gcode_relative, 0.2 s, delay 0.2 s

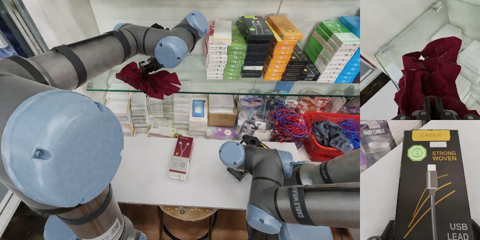R 294 -251 23, 36 -38 -85, -72 -69 0, 88. L 524 176 318, 22 66 -71, 73 -60 -33, 10. Camera -119 -6 773, 66 4 -75, 4 -100 -2

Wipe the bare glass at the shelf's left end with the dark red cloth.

T2 G91 G1 X-0.5 Y10.2 Z-0.2 A0.1 B-0.2 C2.2 S0.2
